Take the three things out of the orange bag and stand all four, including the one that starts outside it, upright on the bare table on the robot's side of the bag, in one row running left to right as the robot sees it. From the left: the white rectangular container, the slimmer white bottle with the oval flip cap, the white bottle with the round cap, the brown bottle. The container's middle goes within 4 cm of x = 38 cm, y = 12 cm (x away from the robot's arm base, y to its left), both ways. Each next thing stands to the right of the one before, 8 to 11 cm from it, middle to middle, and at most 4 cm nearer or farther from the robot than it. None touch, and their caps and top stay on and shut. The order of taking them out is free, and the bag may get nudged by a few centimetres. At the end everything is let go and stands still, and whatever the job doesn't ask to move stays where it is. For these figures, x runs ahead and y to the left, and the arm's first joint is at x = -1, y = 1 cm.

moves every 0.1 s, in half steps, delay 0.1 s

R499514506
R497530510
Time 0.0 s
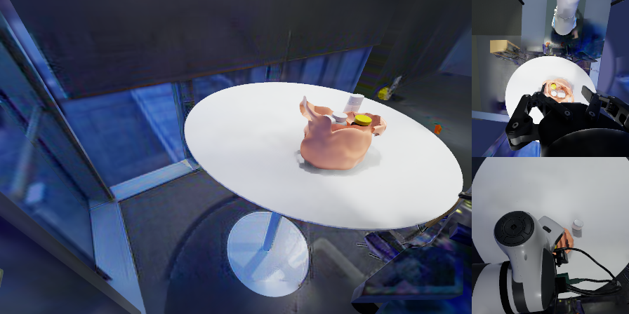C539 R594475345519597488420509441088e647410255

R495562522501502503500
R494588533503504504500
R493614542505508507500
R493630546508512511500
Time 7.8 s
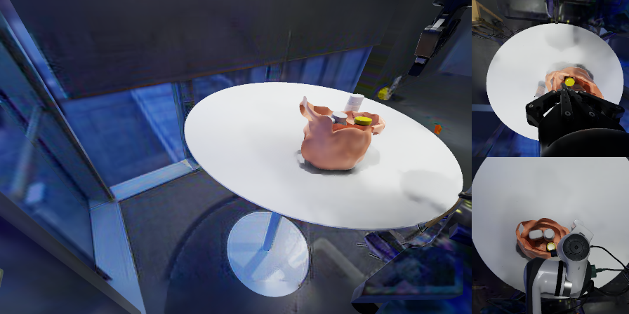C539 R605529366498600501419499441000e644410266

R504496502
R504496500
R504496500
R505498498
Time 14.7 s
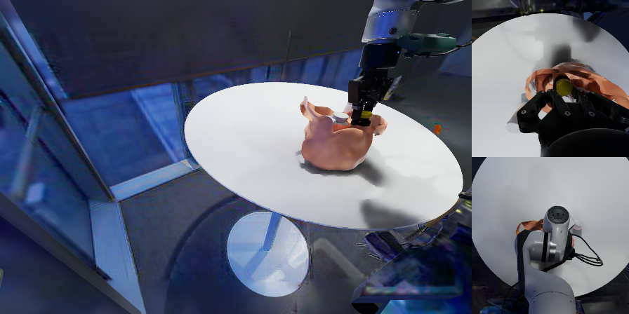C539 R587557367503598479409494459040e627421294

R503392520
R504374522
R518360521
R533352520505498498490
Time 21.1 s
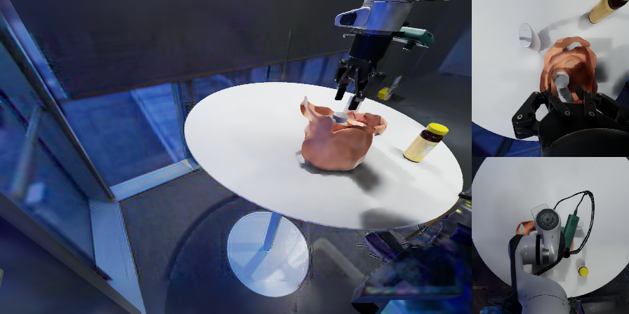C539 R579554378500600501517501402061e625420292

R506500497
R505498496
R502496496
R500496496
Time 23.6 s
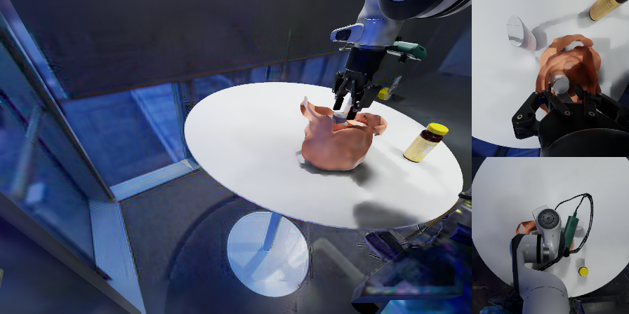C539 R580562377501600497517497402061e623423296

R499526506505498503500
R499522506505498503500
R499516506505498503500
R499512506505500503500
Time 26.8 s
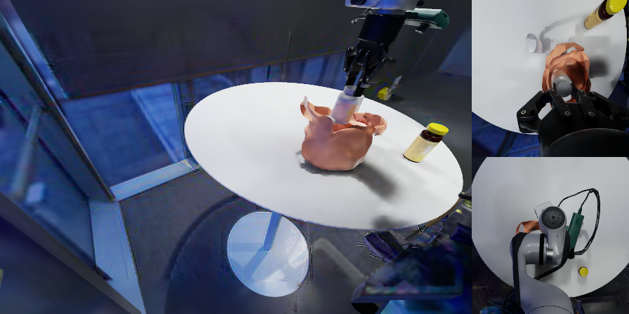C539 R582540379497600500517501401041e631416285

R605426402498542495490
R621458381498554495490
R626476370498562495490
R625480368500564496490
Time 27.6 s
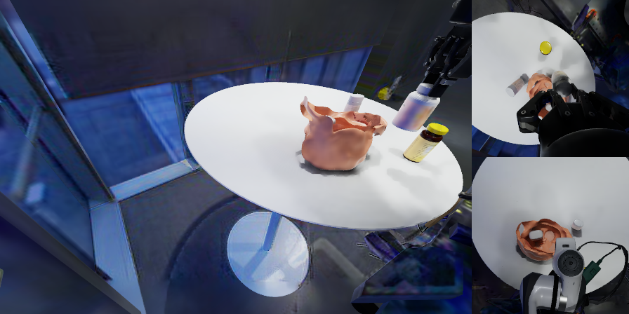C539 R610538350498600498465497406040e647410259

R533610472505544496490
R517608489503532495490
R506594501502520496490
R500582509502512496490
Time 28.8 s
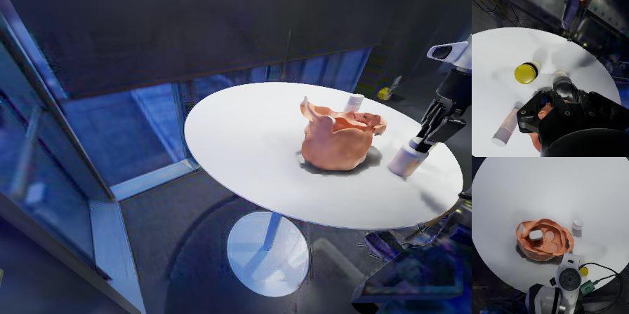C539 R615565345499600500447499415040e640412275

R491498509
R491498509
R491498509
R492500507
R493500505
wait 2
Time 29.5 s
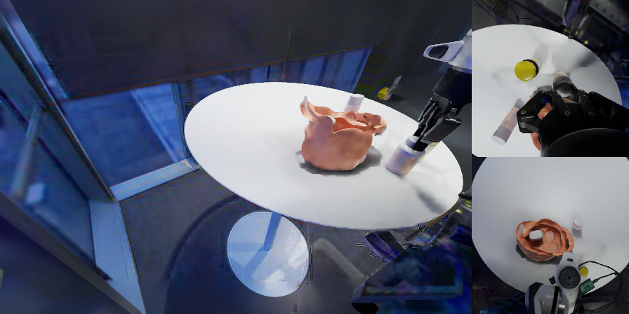C539 R614565346499600500448500415040e639412276

hold
hold
R504500497
R504500497
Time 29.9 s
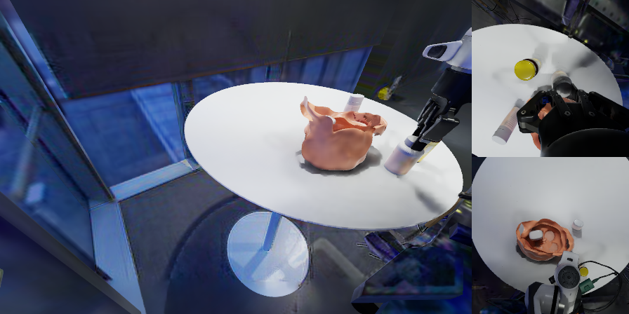C539 R614565347499600500447500415040e639412276

R504500497
hold
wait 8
R502500496498500499527
R502500496498500499527
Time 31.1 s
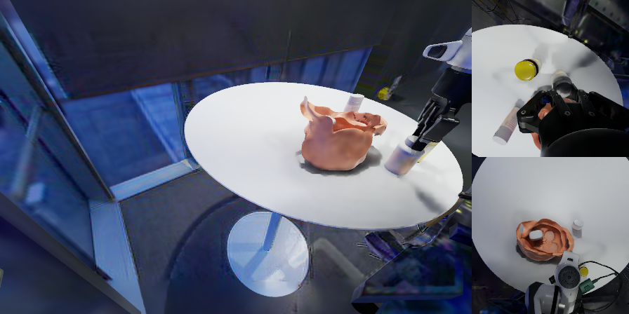C539 R614565347499600500447500415040e639412276

R502482496498500499527
R501466498500500500520
R497432501501500498511
R495404504
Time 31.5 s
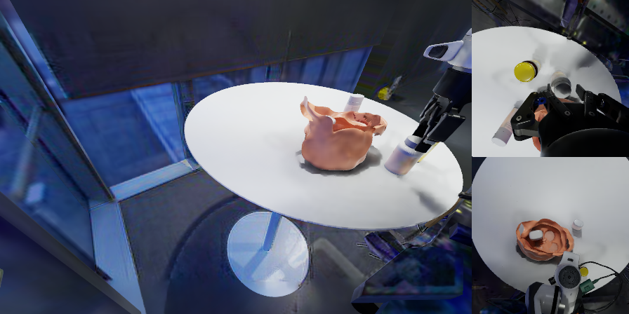C539 R614565346499600499447499415067e640412274

R467384519503506499500
R441374534504512500500
R405400551504522500510
R377430561503528499510
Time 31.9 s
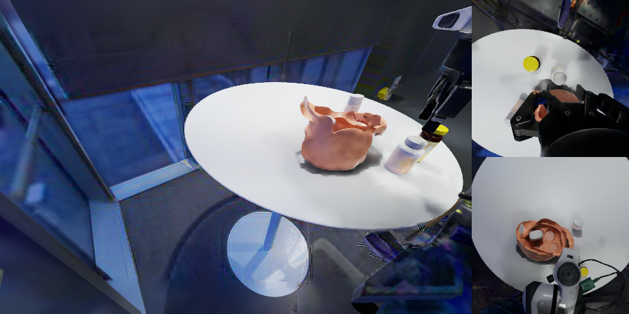C539 R610550348499600499443499418069e644410265

R360466566498532499508
R350492572496534498500
R348508575496534500500
R348516580496534500500
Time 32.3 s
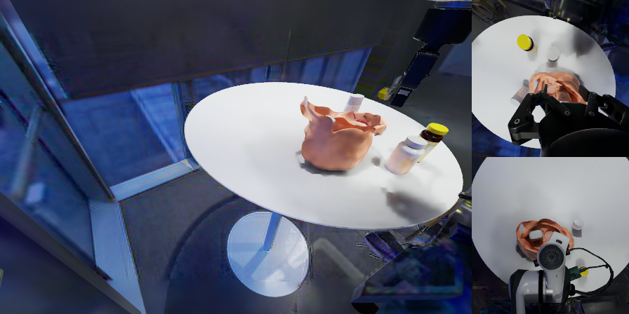C539 R592542356499600502432501427078e640411268

R360526575494530499500
R373534568494526499500
R400546555496516498500
R425556544496510498500
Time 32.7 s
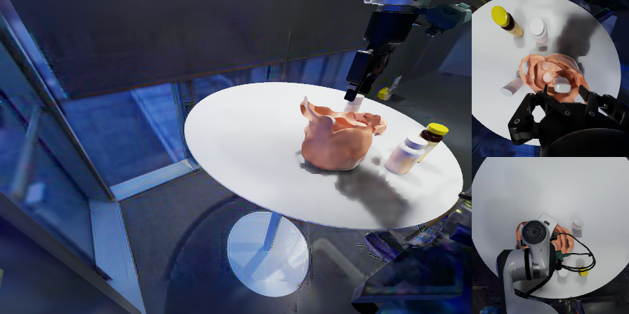C539 R574545365499600501422500438078e631415281

R453554529496506498500
R468546521
R477530517
R480516516
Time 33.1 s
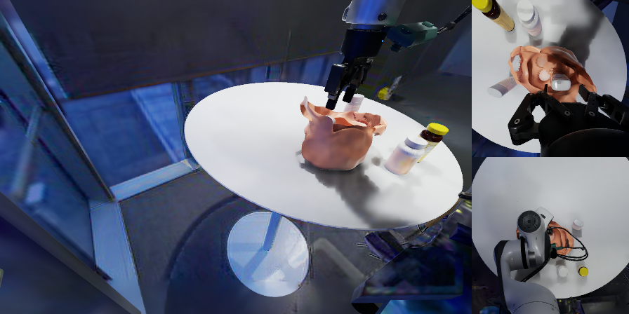C539 R569552368500600498420499440078e625419289

R481506515
R481502515
R482502513
R482502513
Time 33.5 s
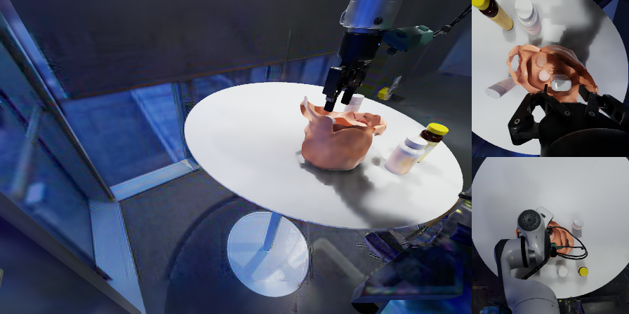C539 R568553368500600498420499440078e624420290

R484504509
R489504508
R495504504
hold
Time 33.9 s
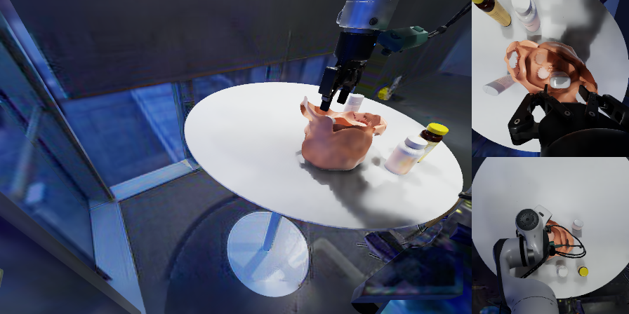C539 R566553369500600499420499440078e624420291

hold
hold
hold
hold
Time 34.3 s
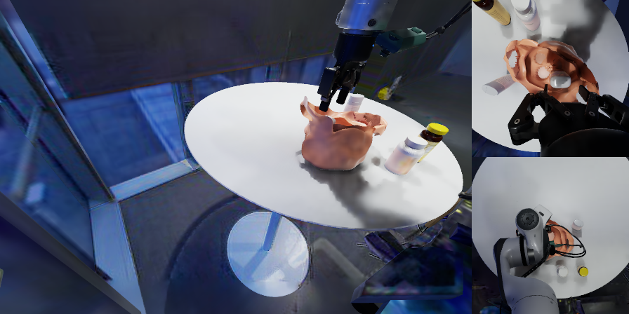C539 R566554370500600500420499441078e623420291

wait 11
R503504499
R502510501
R502512501
R502518501
R504524502
R504524502500498500500
R503528504
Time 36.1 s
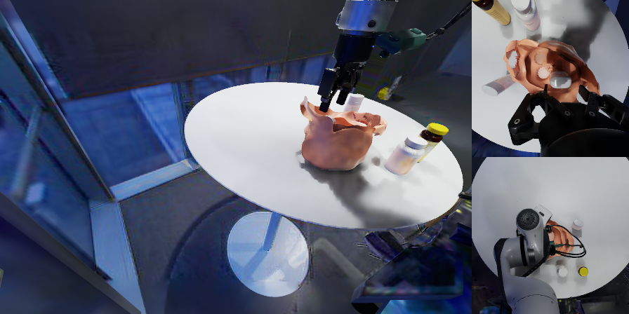C539 R566554370500600499420499441078e623421292

R501530503
R501526503
R501528503
R501528503
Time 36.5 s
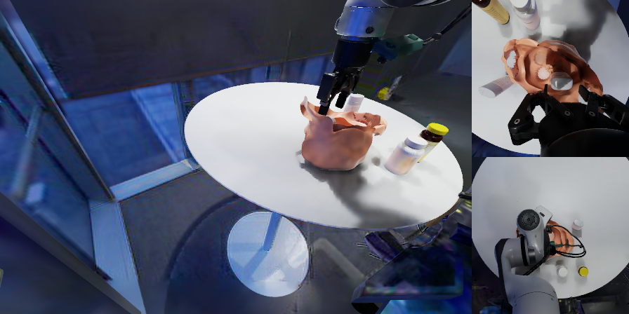C539 R566557370500600499420500441078e623421293

R501526503
R501528503
R502528501
R502526501
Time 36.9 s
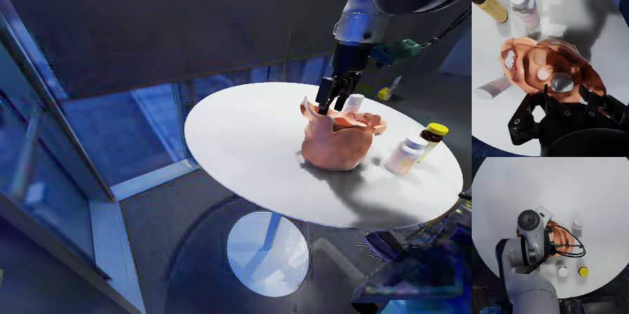C539 R566559370500600499420499440078e622422294

R502528501
R501528503
R501526503
R501528503
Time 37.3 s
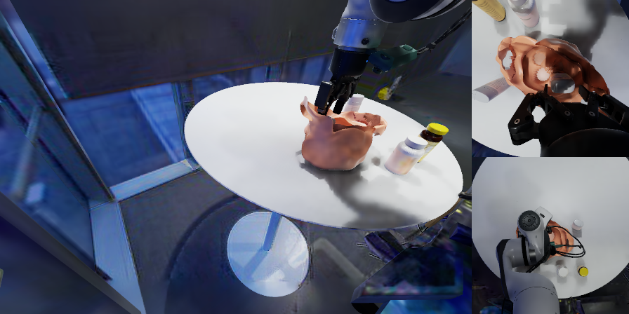C539 R566562370500600499420499440078e621423295

R501528503
R501526503
R501528503
R501528503
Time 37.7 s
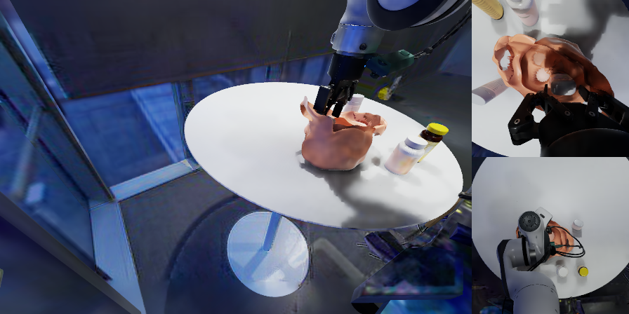C539 R566564370500600499420499440078e620424296

R501526503
R501522503
R501518503
R501514503
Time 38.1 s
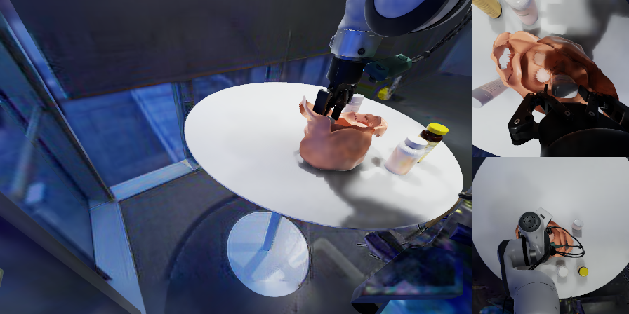C539 R566566370500600499420499440078e620425297

R501512503
R501510503503500499460
R501508503501500498460
R502504501501500498460
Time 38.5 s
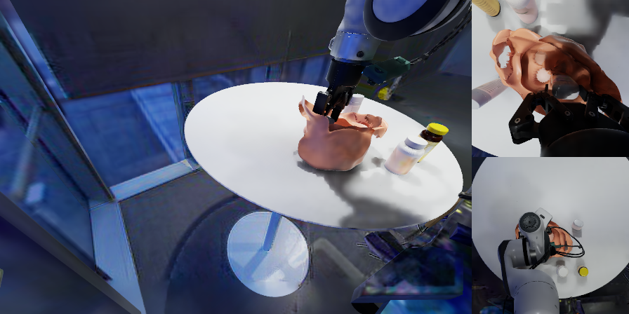C539 R566567370500600500420499440070e620425298

R502502501500500500460
R500500500500500500460
R500500500500500500460
R500500500500500500460
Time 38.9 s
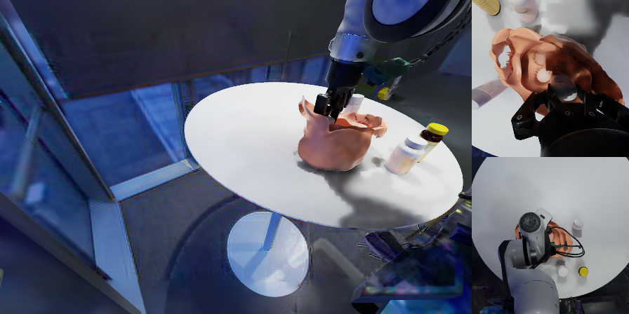C539 R566567370500600500420500440064e619426298

hold
hold
hold
hold
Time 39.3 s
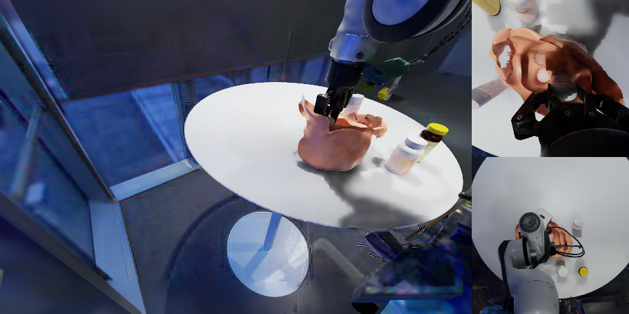C539 R567567370500600500420500440064e619425298

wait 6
R502484501
R505468503
R511444506
R515424506
R517388502
R519362499
R516338486
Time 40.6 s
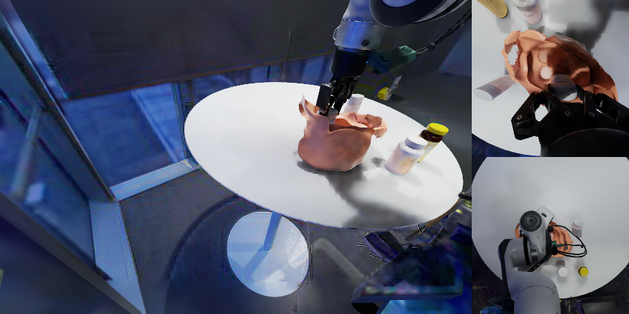C539 R568558373500600502420501441064e623422293

R516328475
R517358425496504500490
R519392383494508499490
R522438344492512498490
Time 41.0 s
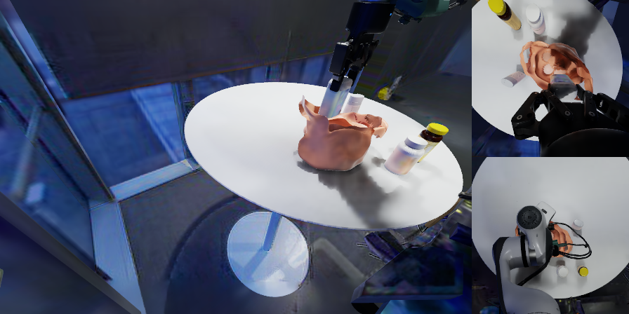C539 R569539370499600501419500441064e629416283

R526468321491518495490
R529482311493520496490
R532486313494522494490
R535506321496524495490
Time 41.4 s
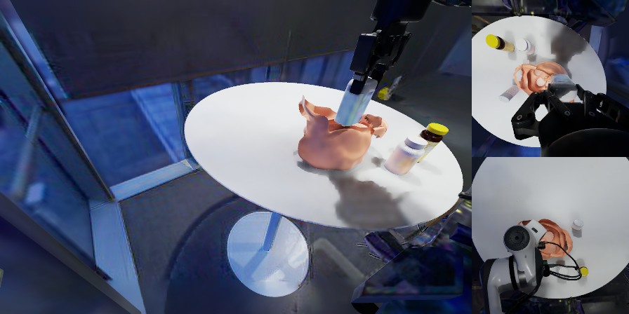C539 R570535348500600497416499447064e635412269

R536524331496524495490
R532562363497524496490
R526592396499522497490
R520610438501518498490
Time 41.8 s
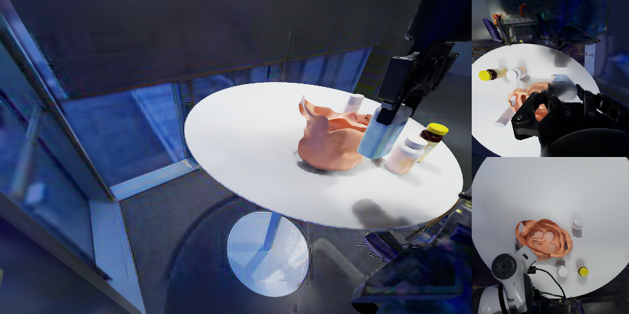C539 R573541325502600494411499455064e641410259

R512616465498514499490
R503604486498510499490
R497592494498508499490
R492572498498506499490
